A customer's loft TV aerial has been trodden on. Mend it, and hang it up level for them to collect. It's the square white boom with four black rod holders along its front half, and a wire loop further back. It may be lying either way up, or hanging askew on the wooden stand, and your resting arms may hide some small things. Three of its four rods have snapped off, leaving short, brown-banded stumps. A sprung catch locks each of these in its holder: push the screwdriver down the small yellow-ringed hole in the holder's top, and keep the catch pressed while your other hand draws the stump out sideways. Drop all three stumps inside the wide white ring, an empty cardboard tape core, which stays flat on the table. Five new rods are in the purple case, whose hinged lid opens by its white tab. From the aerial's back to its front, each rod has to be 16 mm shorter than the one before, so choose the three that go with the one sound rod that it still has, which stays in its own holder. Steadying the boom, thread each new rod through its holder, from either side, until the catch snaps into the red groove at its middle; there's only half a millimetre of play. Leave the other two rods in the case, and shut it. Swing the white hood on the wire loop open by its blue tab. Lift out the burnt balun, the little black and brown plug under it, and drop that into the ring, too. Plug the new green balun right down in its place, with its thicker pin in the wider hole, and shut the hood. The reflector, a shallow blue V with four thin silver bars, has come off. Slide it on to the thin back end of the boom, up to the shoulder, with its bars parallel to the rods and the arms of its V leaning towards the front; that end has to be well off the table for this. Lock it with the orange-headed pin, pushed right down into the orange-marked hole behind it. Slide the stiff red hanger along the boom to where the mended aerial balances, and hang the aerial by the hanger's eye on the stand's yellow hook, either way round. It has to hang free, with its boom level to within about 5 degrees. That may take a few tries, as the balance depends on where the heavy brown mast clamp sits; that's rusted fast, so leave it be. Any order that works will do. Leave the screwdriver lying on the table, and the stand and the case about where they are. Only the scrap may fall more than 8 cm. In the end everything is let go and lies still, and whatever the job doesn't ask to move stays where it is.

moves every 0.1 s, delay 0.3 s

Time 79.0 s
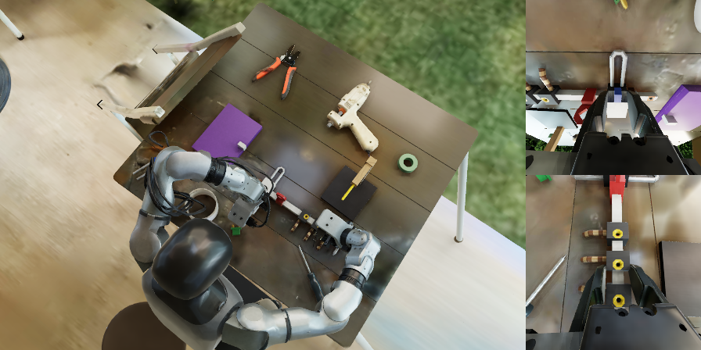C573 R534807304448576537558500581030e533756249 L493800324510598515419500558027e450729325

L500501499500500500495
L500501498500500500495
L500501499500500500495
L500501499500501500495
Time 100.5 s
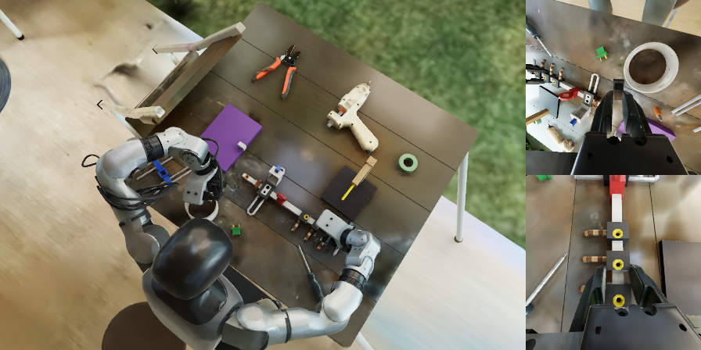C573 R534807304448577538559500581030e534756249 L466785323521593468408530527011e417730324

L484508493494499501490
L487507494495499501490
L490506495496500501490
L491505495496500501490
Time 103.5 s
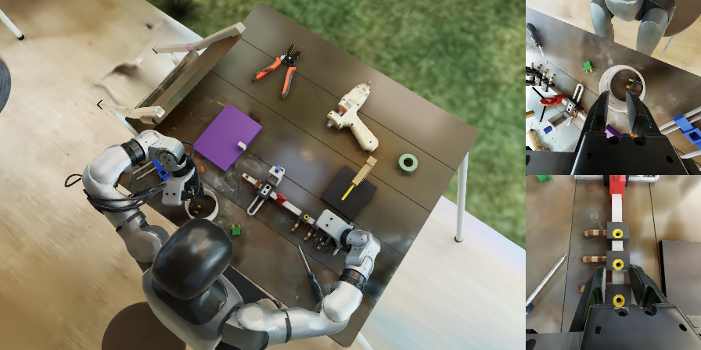C573 R534807304448577538559500581030e534756249 L453790319525586455407534515024e409735321

L512502492498498506524
L526501487497494510524
L533500485496491512513
L529501487496490511500
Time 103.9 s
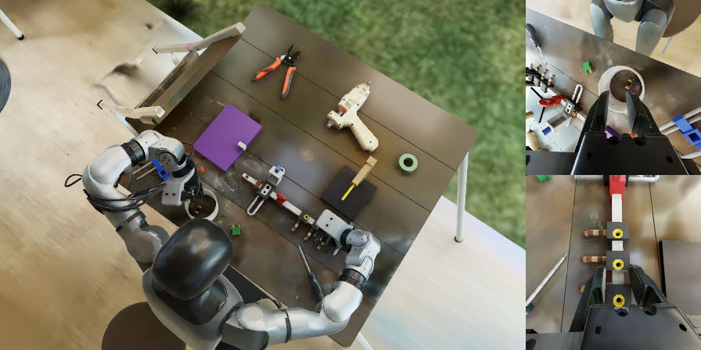C573 R534807304448577538559500581030e534756249 L453791319523586454407533515030e410734321

L526501489497491511500
L525502490498492510500
L524503491498492509500e524499508
L523505493498492508500e524502507
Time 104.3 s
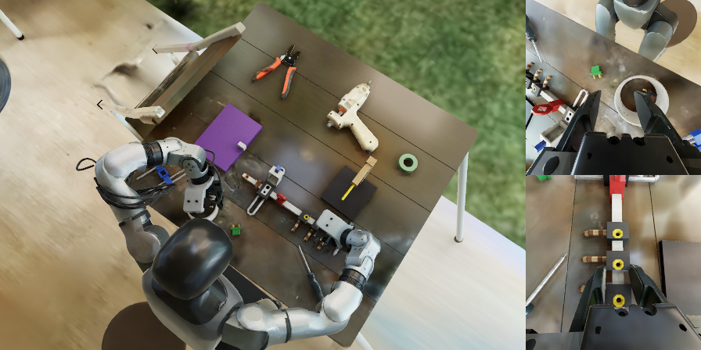C573 R534807304448577538559500581030e534756249 L463791314514587453402520508048e418732325

L522506494498493507500
L516503497500495505500
L512505499500495503500
L509507500500496502500
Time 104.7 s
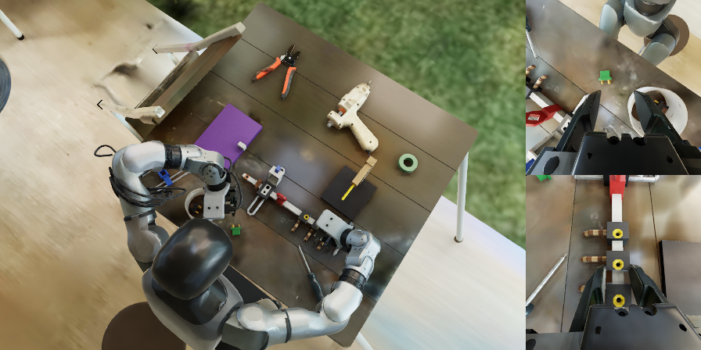C573 R534807304448577538559500581030e534756249 L471794309506587451400508501048e427731328

L509507499500497502500
L509506501500497501500
L508505501500497501500
L506502501
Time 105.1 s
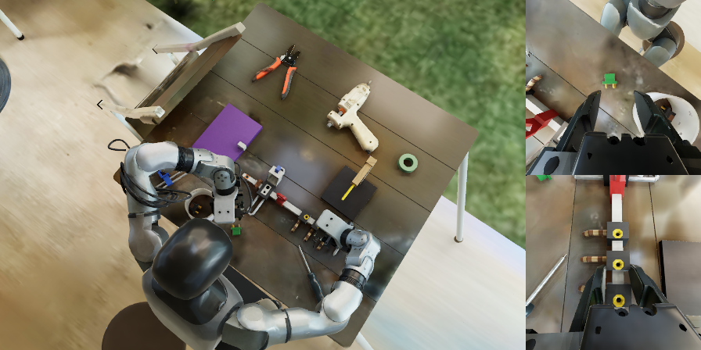C573 R534807304448577538559500581030e534756249 L474797308502587450400502498048e433732329

L506502501
L506504501500498500500
L506504501
L505501502
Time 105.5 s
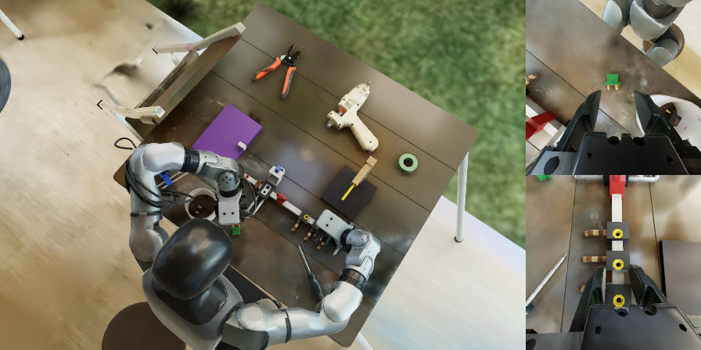C573 R534807304448577538559500581030e534756249 L475799307501587450400499496048e436733329

L504499502
L503498502
L503498502
L503498502
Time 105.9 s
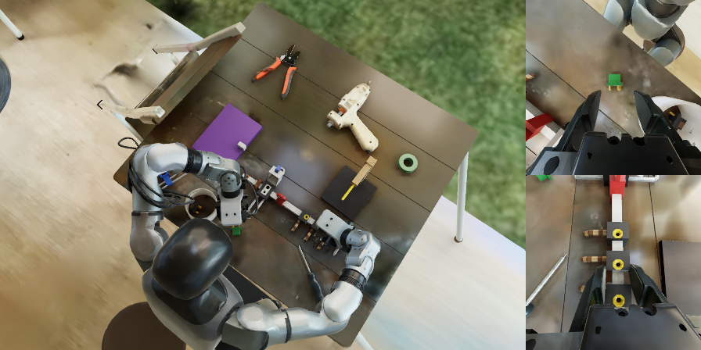C573 R534807304448577538559500581030e534756249 L476801307501586450400498495048e438734329

L502498501
L502498501
L502498501
L502498502
L502498502
L502498501
L502498501
L502498501
R500500501501501500521 L504506498500498500500
R500500501501501500521 L505514494
R500499502501500500517 L505518492
R502496505 L504517494501498499500
R503482504 L502510498
R503469504503500500500 L501504502
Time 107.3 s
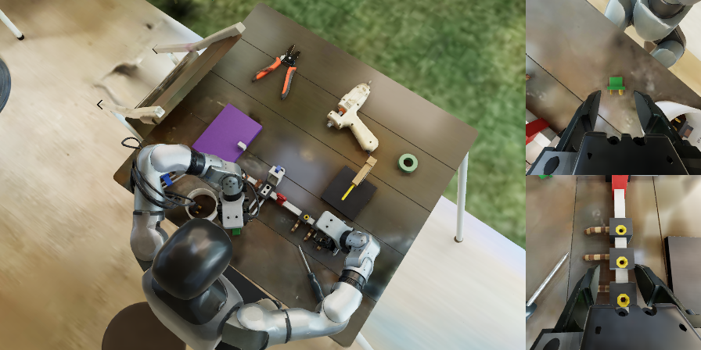C573 R534808302447577536559503581048e534756248 L477804305501586448400498494048e439736330

R496464508507503505483 L501500503
R487464516513507510483 L500500502
R483467519516510513490 L500500502501500499460
R481468521516511514500 L500499502501500499460
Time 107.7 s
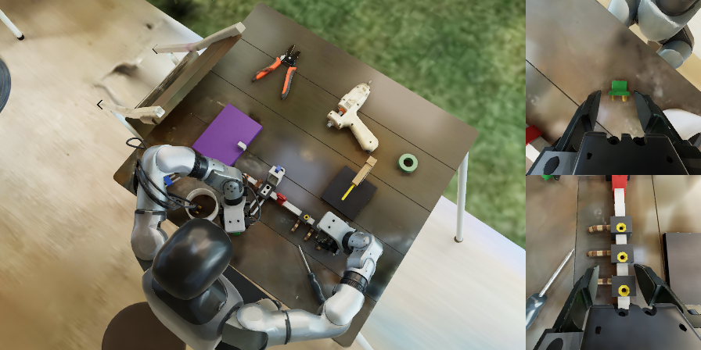C573 R535805301448578535561505579046e534754246 L478807304503586449400499492048e441738330

R482468522517512514500 L500499502501500500467
R483467523517512514500 L500499501501500500474
R484467523517512514500 L501499502501500500474
R485465525518513514500 L500499502501500500474
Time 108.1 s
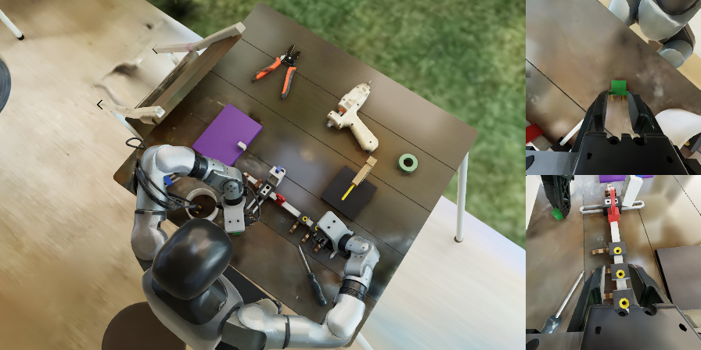C573 R529798303442565550569507572032e535753241 L478807304503586449400499492027e441738330

R487464526517513514500 L503485505502500498490
R487462528517513513500 L505470508502500496490
R493469522513509508500 L504474505501500497490
R490468524514508509500 L511482510503499491490
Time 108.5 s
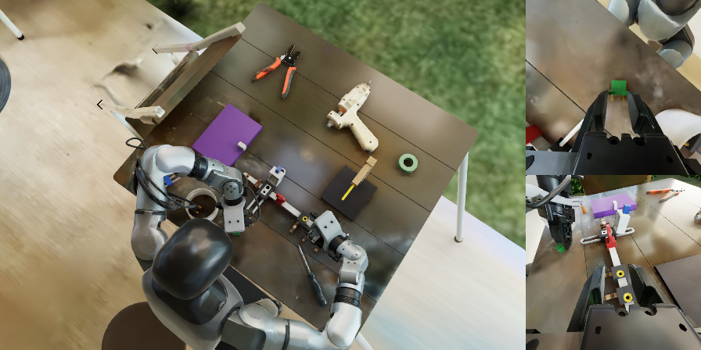C573 R523793308442547566578512561032e534754237 L478807304503586449400499492027e440737330

R489465530515510511500 L518485518505498485490
R486460535516511513500 L522485525508498479490
R487458537515512512500 L523487526509497478490
R493466527512509508500 L521489523509497478490
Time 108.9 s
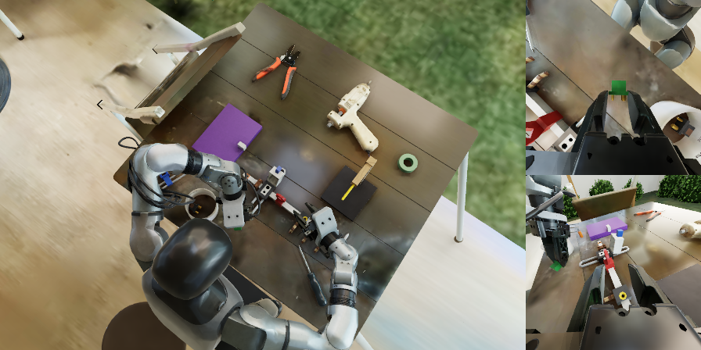C573 R519787315446532578584516552032e534756236 L480800307509587451401506491027e437734329

R497472518509505504500 L520489522508497478490
R501478511508503501500 L519488521508497478490
R501480508507501500500 L518486520509496478490
R501481506507501500500 L518485519509496478490
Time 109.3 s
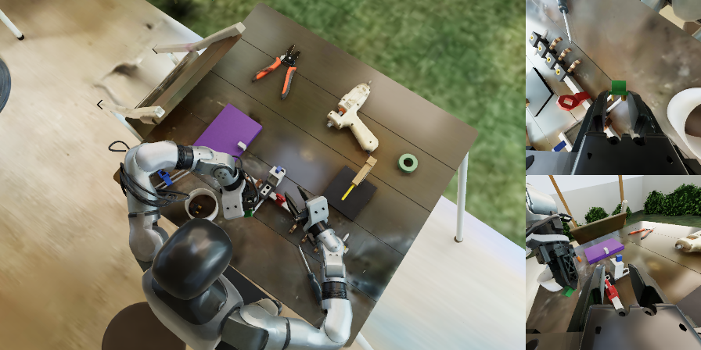C573 R515781324453517586587522543032e533760239 L487796316536585461407534488027e431734329

R502481506506501500500 L517485518508496478490
R502481506506501500500 L517484516508496478490
R501482506506501500500 L517482517508496477490
R502482506506501499500 L517481517508496478490
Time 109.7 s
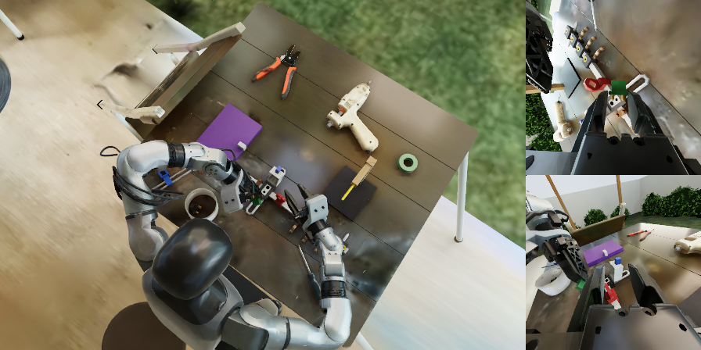C573 R515780325453517587587523543032e533760240 L492793322557577470418555486027e427735329

R501482505506501499500 L517480517508496478490
R501482505506500499500 L518478518508495477490
R501482505506500499500 L518478519508495477490
R502482505506501499500 L518478519508495478490
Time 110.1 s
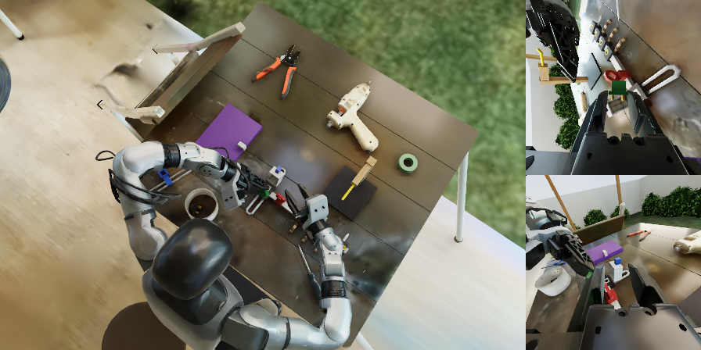C573 R515780325453516587587523543032e533760240 L498788327578559479438577487027e425737329

R503482506506501499500 L517478516508496481490
R503482506506501499500 L514481513506497485490
R503482505506501499500 L513483511505497488490
R503482505506501499500 L511486509504498490490
